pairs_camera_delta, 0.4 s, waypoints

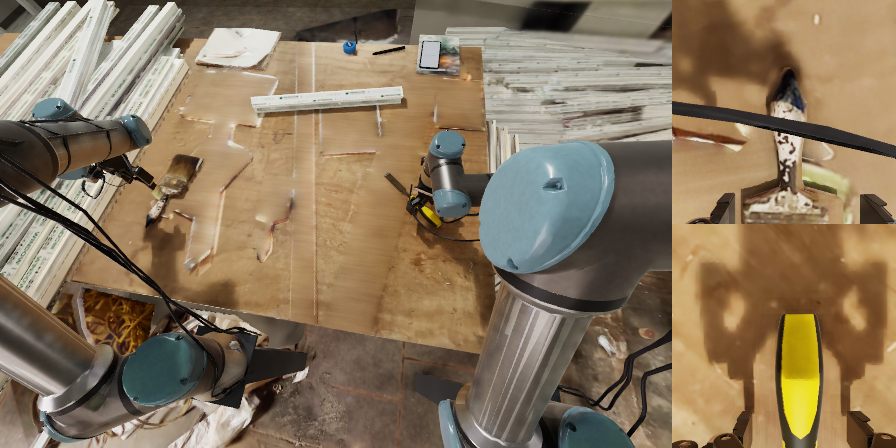R 283 -54 931, 8 42 90, -83 53 -18, 70. L -639 -131 940, 7 43 90, -95 -24 19, 87. Camera 859, -8 -42 -90

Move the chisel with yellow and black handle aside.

R: position x=+0 y=+1 z=+1 rotation rx=-0.1 ry=+0.0 rz=+0.0 grip=-50 | L: position x=+0 y=+0 z=+0 grip=+1
